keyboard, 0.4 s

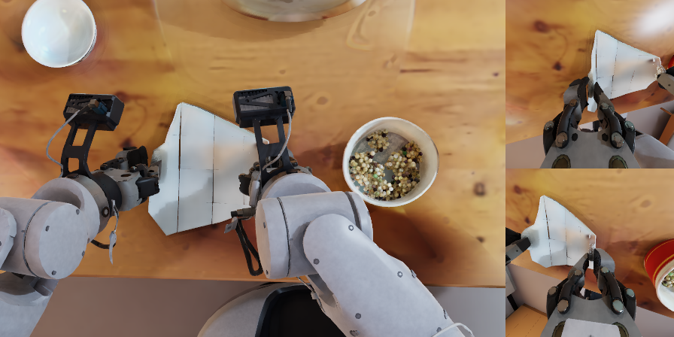R -86 810 47, -28 91 32, 96 25 13, 8. L -247 811 47, 25 91 33, 97 -24 -8, 8. Camera 874, -13 99 6, 99 13 0

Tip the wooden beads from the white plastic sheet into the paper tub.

R> d11 f38 w1 e1 l2 x8 L> a12 f39 j2 x8
